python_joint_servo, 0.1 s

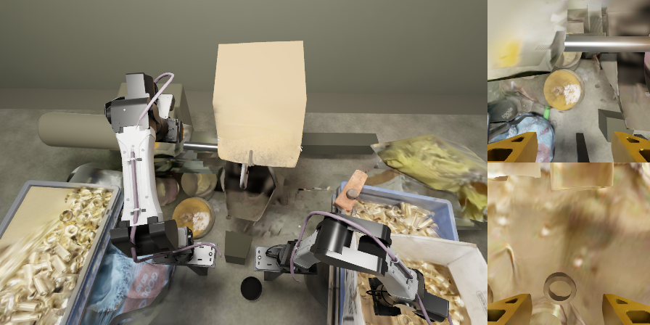R joints -110 94 51 -37 -2 -21, -93 -455 570, -1 -17 -98, -100 -2 2, 42. L joints 13 78 97 -83 6 11, 278 217 851, 45 1 -89, 2 -100 0, 44. Camera -144 -15 1463, 49 1 -87, 6 -100 3
right.servo_j([-1.914, 1.649, 0.884, -0.641, -0.039, -0.363])
right.gripper.move(0.042)
left.servo_j([0.221, 1.359, 1.695, -1.452, 0.098, 0.185])
left.gripper.move(0.044)

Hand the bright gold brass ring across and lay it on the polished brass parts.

right.servo_j([-1.912, 1.659, 0.858, -0.589, -0.065, -0.368])
right.gripper.move(0.044)
left.gripper.move(0.043)
